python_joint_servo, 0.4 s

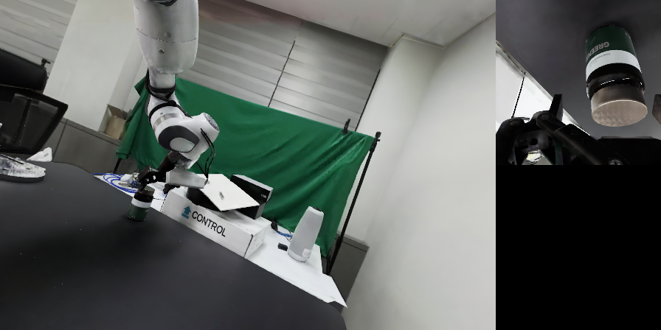R joints -14 54 18 -82 26 145 -86, 779 64 113, 25 44 -86, -88 47 -1, 84. Camera 88 -362 348, 98 20 -3, 20 -91 37
arm.servo_j([-0.250, 0.935, 0.315, -1.433, 0.446, 2.535, -1.509])
arm.gripper.move(0.084)

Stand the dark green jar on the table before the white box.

arm.servo_j([-0.319, 0.773, 0.332, -1.589, 0.466, 2.497, -1.525])
